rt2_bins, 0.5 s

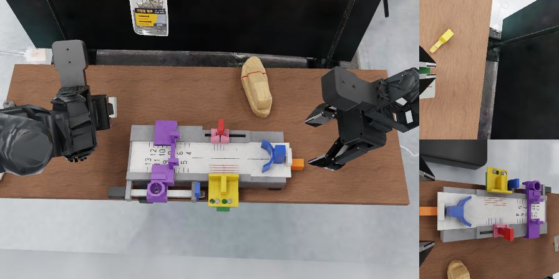R 484 -190 217, -2 58 -82, 100 4 1, 71. L 569 217 167, 64 11 -76, 17 -99 -1, 8. Camera 144 -27 936, 42 2 -91, 5 -100 0

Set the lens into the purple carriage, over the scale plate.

0 128 128 128 128 128 128 87 89 101 139 128 129 117 255
